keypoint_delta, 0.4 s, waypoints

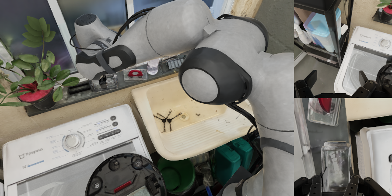R -204 665 600, -3 99 12, 26 13 -96, 49. L -422 381 -95, -33 86 40, 76 -1 65, 88. Camera 994, 0 79 61, 100 0 0

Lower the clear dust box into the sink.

R558455435511505459491495536
